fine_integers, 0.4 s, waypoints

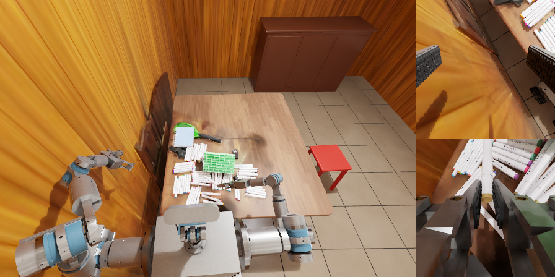R 402 -149 157, 27 72 -64, 49 -67 -55, 13. L 456 370 459, 56 -2 -83, -51 -79 -32, 93. Camera -125 -38 1325, 62 -4 -78, -7 -100 -1
40237,-14899,15747,-22867,-4796,-5903,1256,45578,37014,45924,-27004,9256,-8357,9274

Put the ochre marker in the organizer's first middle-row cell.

43666,-9697,24288,-22852,4946,-3865,0,45456,36912,45702,-27003,9262,-8348,9274
